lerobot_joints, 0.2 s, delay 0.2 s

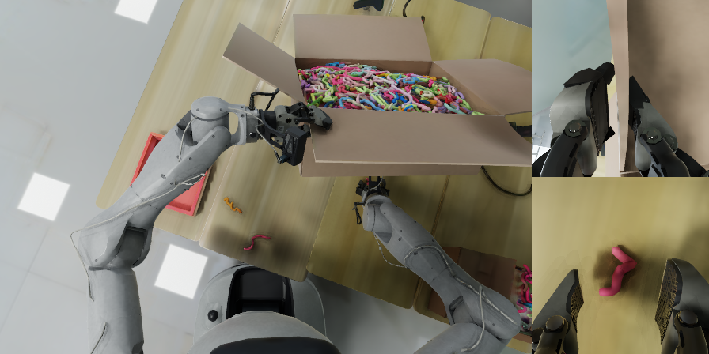R joints -36 -29 8 -92 -9 39 24, 468 -367 27, 55 -14 -83, -7 -99 12, 56. L joints 8 -74 -28 -66 85 -40 28, 526 -127 471, 7 -99 -12, -63 5 -77, 6. Camera 295 6 1123, 17 -1 -99, 1 -100 1
{"right_j1.pos": -35.8, "right_j2.pos": -28.6, "right_j3.pos": 8.4, "right_j4.pos": -91.9, "right_j5.pos": -9.4, "right_j6.pos": 39.2, "right_j7.pos": 23.7, "right_grip.pos": 46, "left_j1.pos": 8.4, "left_j2.pos": -73.7, "left_j3.pos": -28.3, "left_j4.pos": -65.5, "left_j5.pos": 84.6, "left_j6.pos": -39.7, "left_j7.pos": 27.9, "left_grip.pos": 5}

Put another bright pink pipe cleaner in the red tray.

{"right_j1.pos": -36.5, "right_j2.pos": -28.4, "right_j3.pos": 9.4, "right_j4.pos": -92.9, "right_j5.pos": -7.8, "right_j6.pos": 42.1, "right_j7.pos": 23.3, "right_grip.pos": 0, "left_j1.pos": 8.4, "left_j2.pos": -73.7, "left_j3.pos": -28.3, "left_j4.pos": -65.5, "left_j5.pos": 84.6, "left_j6.pos": -39.7, "left_j7.pos": 27.9, "left_grip.pos": 0}
